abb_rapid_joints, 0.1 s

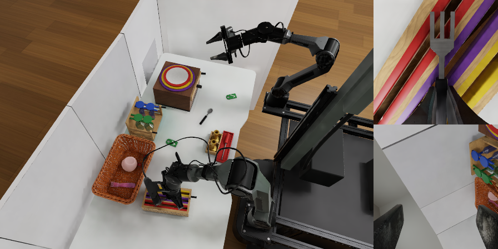R joints -15 63 -49 72 38 32, 349 -253 359, 87 40 -28, -39 24 -89, 67. L joints -4 108 -62 11 42 -53, 355 318 70, 10 10 -99, 69 -72 0, 10. Camera 206 568 1107, 15 -50 -85, -96 -29 0
T_ROB_R: MoveAbsJ [-14.5,63.2,-49.2,72.2,38.2,31.5], vmax, fine, tool0;
T_ROB_R: g_MoveTo 67.3;
T_ROB_L: MoveAbsJ [-3.7,107.6,-62.0,11.1,42.0,-53.4], vmax, fine, tool0;
T_ROB_L: g_MoveTo 10.2;

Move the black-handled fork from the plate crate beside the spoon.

T_ROB_R: MoveAbsJ [-13.4,70.2,-54.2,66.2,40.1,23.0], vmax, fine, tool0;
T_ROB_L: g_MoveTo 0.0;
